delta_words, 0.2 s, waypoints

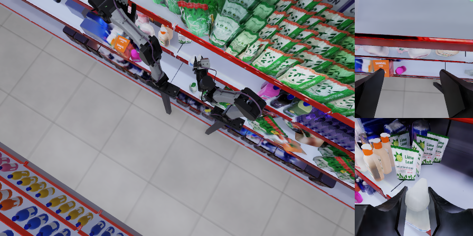R 118 1062 525, -11 -9 99, 99 -2 11, 30. L -255 957 727, 38 56 74, 88 2 -47, 87. Camera 1588, 0 99 17, 100 0 0

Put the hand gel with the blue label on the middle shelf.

R right 20 away 10 ccw 1 close 12 L right 0
